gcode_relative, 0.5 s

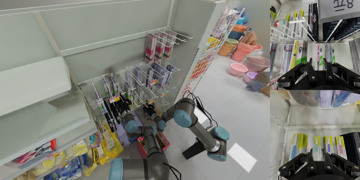R 609 -17 677, 98 -5 -17, 5 100 0, 39. L 627 250 942, 97 -16 -17, 16 99 -1, 47. Camera 70 433 1690, 58 -34 -74, -50 -86 0

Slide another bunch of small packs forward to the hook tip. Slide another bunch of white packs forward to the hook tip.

T1 G91 G1 X24.5 Y0.8 Z-0.8 A0.1 B-0.1 C-0.5 S60.4
T2 G91 G1 X16.7 Y-0.4 Z0.1 A0.0 B0.0 C0.0 S61.1
